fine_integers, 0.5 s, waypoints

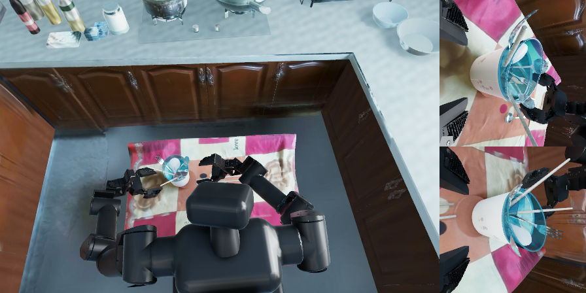R 438 112 66, 14 85 -50, 99 -16 0, 82. L 419 292 67, 31 -81 -50, -93 -36 0, 82. Camera -87 8 1336, 47 -2 -88, -8 -100 -2
43824,11187,6637,-17291,-14757,-9958,8240,41946,29175,6689,19143,-13118,10981,8240

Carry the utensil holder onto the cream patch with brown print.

44024,12288,6457,-16962,-15012,-9763,8240,42331,28980,6574,18840,-13347,10895,8240
